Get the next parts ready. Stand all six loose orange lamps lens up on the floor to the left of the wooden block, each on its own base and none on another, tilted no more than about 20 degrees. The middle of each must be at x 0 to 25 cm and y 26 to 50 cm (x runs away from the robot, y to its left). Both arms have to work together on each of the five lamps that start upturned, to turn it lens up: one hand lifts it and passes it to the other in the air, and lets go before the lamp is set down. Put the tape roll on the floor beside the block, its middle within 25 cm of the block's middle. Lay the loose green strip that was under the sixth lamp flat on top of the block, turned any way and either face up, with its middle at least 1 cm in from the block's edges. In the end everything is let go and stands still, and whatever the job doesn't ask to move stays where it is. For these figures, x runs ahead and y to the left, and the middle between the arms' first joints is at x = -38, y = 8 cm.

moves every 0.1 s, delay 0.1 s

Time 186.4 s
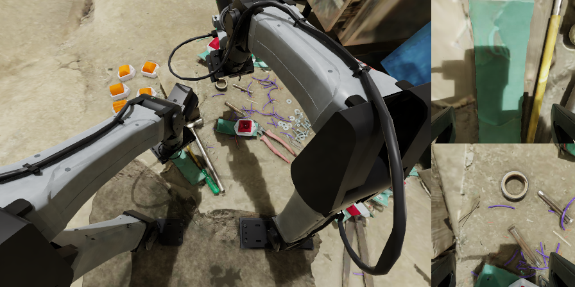C569 R505597345487590543596500529072 L465627296483598513574504567073

R499494499 L498502497
R500494499 L498502497
R500494499 L499504506503502502500
R499494499 L500506515507503502500
R500494499 L499513513507504502500
R500494499 L498519508505505502500
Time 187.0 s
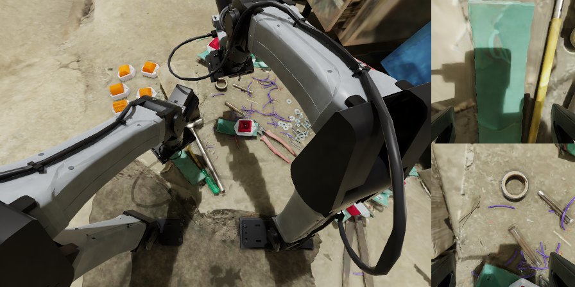C569 R505597345487590543596500529072 L465628297482597514574504567073

R500494499 L497521503503504502500
R499494499 L497519503502504502500
R500494499 L499515507503503501500
R500494499 L499513509503502500500
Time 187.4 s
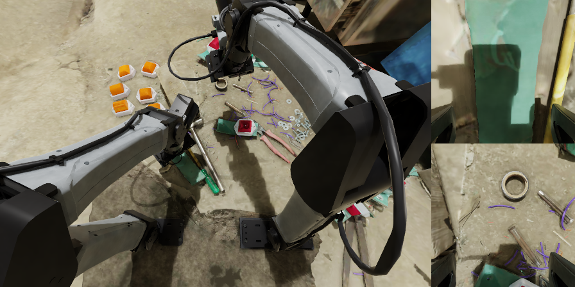C569 R505597345487590543596500529072 L463635296479597515575506565073

R500494499 L499512509502502500500
R500494499 L498512508
R499494499 L497512505
R500494499 L495512502500501500500
